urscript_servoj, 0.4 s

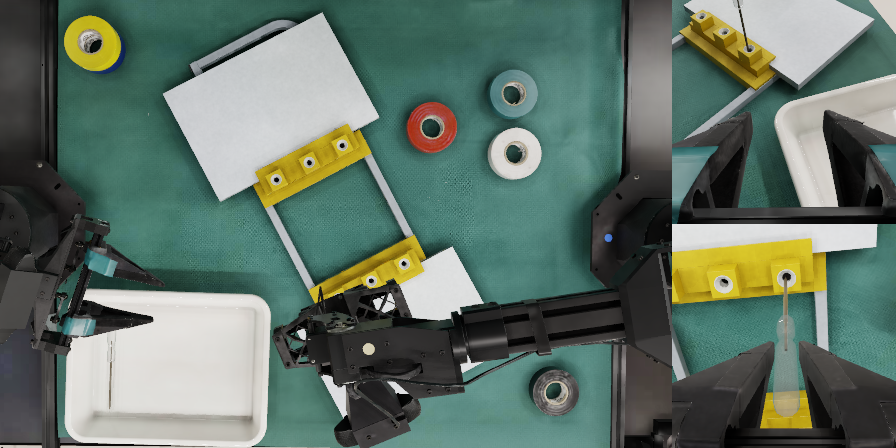R joints 10 26 -18 0 82 -102, -89 2 161, 1 0 -100, -39 92 0, 10. L joints -16 -62 77 -15 7 16, -75 230 196, -28 -88 -37, -95 31 -1, 40. Camera 33 20 884, -2 -2 -100, 2 -100 2
servoj([0.1815, 0.4464, -0.3200, -0.0062, 1.4309, -1.7837]) # right
rq_move(220) # right
servoj([-0.2776, -1.0747, 1.3387, -0.2666, 0.1223, 0.2872]) # left
rq_move(111) # left

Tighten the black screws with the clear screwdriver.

servoj([0.1853, 0.4497, -0.3164, -0.0070, 1.4184, -0.8226]) # right
rq_move(255) # right
rq_move(109) # left
